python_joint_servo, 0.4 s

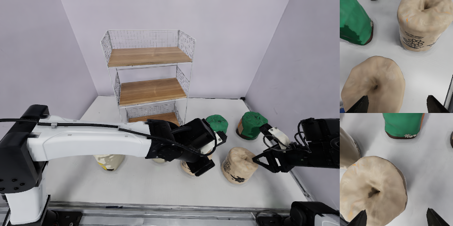R joints 1 41 37 -54 -22 -20, 191 -335 148, 48 37 -80, 49 -87 -11, 70. L joints -74 117 98 -31 -9 -3, 179 -115 156, 33 -56 -76, -91 -40 -10, 71. Camera -87 6 590, 76 0 -66, 2 -100 2
right.servo_j([0.015, 0.717, 0.646, -0.942, -0.386, -0.353])
right.gripper.move(0.070)
left.servo_j([-1.300, 2.038, 1.710, -0.550, -0.154, -0.059])
left.gripper.move(0.071)

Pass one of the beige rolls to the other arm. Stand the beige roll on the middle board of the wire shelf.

right.servo_j([-0.005, 0.823, 0.556, -0.747, -0.491, -0.316])
left.servo_j([-1.319, 2.136, 1.730, -0.503, -0.254, -0.019])
left.gripper.move(0.070)
